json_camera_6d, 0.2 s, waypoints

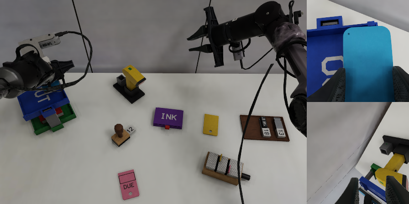R 119 -173 735, -70 9 71, 20 98 8, 24. L -316 -80 734, -28 -4 96, 90 -37 25, 42. Camera 688, 0 -59 -80
{"right": {"position": [0.119, -0.173, 0.735], "rotation": [0.681, -0.202, 0.704, 0.205, 0.975, 0.082], "gripper": 0.024}, "left": {"position": [-0.316, -0.080, 0.734], "rotation": [-0.344, -0.928, -0.144, 0.896, -0.370, 0.246], "gripper": 0.042}}

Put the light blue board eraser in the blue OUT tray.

{"right": {"position": [0.119, -0.173, 0.735], "rotation": [0.681, -0.201, 0.704, 0.204, 0.976, 0.082], "gripper": 0.025}, "left": {"position": [-0.337, -0.068, 0.729], "rotation": [-0.374, -0.916, -0.147, 0.875, -0.400, 0.273], "gripper": 0.000}}
